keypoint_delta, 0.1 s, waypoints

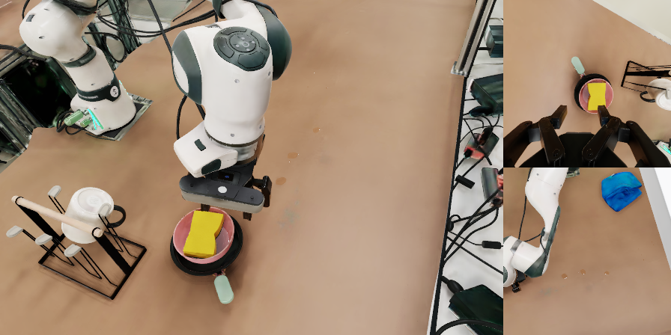R -122 576 399, -23 97 3, -96 -23 15, 63. Camera 730, -9 75 66, 99 13 0

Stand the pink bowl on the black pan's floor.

done
